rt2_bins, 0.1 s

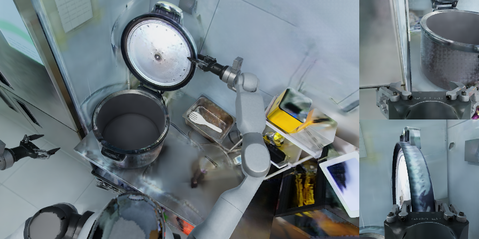R 786 -35 571, 44 88 -18, 88 -46 -9, 48. L 299 465 271, 75 -31 -58, -36 -93 2, 102. Camera -5 -5 1189, 56 -6 -83, 20 -96 21

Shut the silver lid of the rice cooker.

0 122 129 129 127 123 129 163 128 128 128 128 128 128 0
